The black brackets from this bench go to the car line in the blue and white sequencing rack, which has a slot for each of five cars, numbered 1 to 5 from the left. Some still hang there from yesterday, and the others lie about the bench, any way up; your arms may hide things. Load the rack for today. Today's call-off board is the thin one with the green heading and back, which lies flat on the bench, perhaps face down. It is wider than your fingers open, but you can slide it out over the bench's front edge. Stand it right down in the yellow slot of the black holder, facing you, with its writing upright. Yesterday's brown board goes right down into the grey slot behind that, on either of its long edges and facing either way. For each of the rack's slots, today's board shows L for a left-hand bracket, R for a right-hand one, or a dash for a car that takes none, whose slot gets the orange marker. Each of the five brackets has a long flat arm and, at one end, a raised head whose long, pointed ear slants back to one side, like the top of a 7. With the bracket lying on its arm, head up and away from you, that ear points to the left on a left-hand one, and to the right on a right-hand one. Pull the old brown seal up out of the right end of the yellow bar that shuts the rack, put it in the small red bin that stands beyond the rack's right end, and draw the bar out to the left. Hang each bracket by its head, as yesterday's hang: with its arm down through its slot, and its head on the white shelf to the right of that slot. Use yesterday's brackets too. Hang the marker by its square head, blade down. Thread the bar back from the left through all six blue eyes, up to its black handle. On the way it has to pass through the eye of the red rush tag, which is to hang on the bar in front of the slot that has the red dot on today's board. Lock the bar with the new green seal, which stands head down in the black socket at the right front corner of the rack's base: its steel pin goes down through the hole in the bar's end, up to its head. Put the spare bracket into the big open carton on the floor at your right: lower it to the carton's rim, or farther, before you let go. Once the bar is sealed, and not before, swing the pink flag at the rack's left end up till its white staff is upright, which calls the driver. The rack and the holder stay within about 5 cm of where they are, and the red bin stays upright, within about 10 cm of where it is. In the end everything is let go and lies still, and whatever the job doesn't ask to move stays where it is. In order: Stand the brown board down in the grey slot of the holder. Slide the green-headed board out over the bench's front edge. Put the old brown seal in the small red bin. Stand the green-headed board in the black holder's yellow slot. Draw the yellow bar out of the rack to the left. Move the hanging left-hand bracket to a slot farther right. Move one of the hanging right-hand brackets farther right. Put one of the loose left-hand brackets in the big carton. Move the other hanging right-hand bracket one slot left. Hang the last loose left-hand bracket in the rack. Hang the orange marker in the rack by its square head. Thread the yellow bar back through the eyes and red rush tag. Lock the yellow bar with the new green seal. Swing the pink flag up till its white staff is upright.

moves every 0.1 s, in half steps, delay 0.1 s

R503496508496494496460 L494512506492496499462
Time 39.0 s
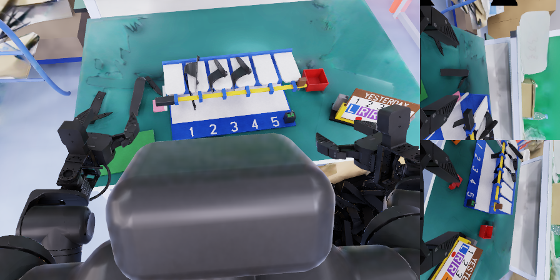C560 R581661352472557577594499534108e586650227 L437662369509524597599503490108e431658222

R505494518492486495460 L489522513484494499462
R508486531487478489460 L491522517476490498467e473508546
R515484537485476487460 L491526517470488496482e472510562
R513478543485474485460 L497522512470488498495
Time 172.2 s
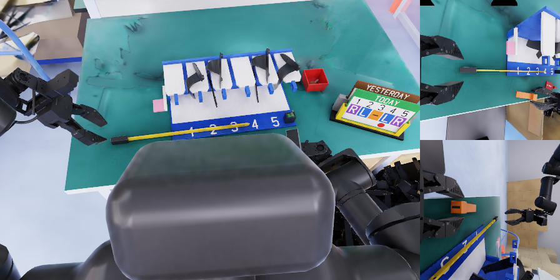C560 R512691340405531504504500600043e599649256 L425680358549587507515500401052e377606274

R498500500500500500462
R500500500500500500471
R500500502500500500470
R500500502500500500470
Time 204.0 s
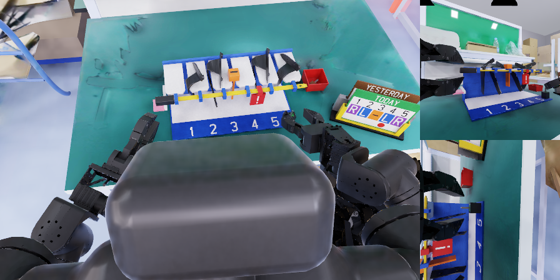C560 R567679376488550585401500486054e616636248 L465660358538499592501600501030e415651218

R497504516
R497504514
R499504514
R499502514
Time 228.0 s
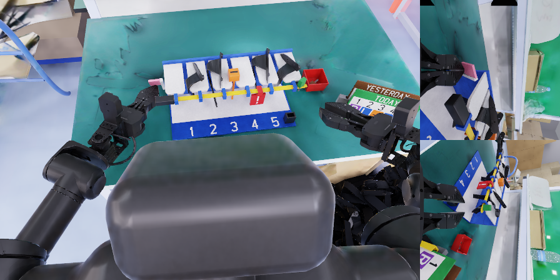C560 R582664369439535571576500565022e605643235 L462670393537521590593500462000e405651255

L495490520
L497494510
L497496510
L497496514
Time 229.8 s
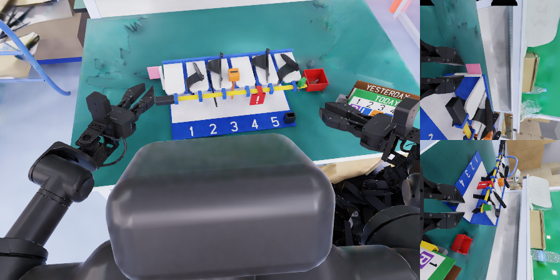C560 R582664369439535571576500565022e605643235 L457666389537521590593500462024e400648251

L493494486
L493494486
L493496486
L493494486
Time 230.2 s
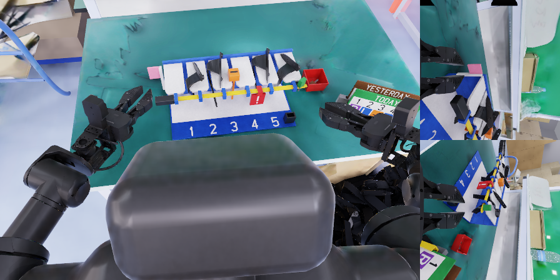C560 R582664369439535571576500565022e605643235 L456666386537521590593500462024e399647248

L493494484
L493494486
L495496492
L498498498
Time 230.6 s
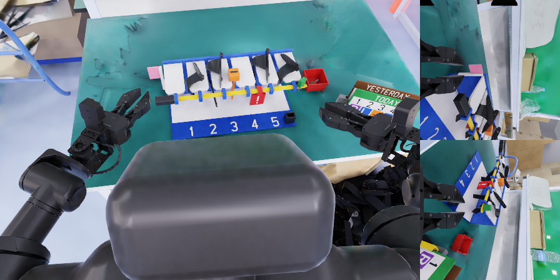C560 R582664369439535571576500565022e605643235 L455665384537521590593500462024e397646246

hold
hold
hold
hold
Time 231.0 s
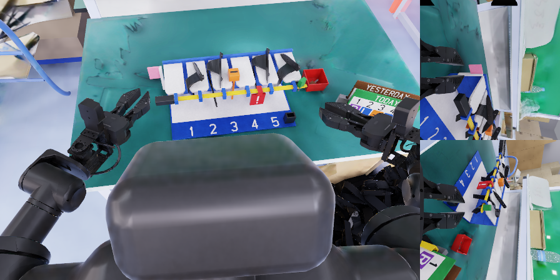C560 R582664369439535571576500565022e605643235 L454665384537521590593500462024e397646246

hold
hold
hold
hold
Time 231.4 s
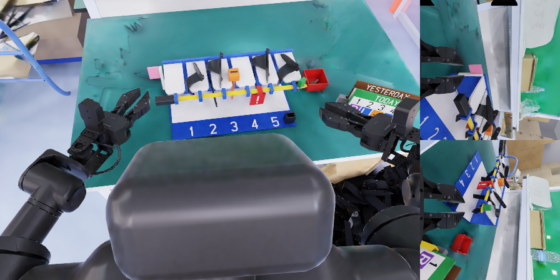C560 R582664369439535571576500565022e605643235 L454665384537521590593500462024e397646246

hold
hold
hold
hold
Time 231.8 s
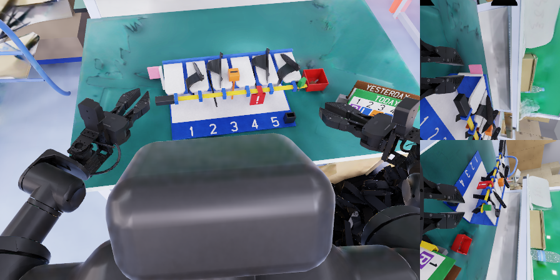C560 R582664369439535571576500565022e605643235 L454665384537521590593500462024e397646246

done
